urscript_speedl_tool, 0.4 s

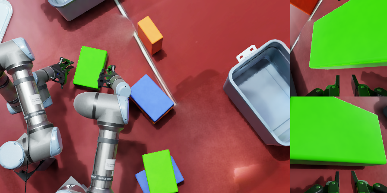R -212 2339 539, -35 79 50, 19 -46 87, 24. L -414 2335 581, 54 71 45, -17 61 -77, 24. Camera 2411, 0 99 17, 100 0 0

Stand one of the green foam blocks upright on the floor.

speedl(in_tool([0.022, -0.007, 0.034, 0.00, 0.00, 0.00]), a=5) # right
rq_move(186) # right
speedl(in_tool([0.023, 0.010, 0.033, 0.00, 0.00, 0.00]), a=5) # left
rq_move(185) # left
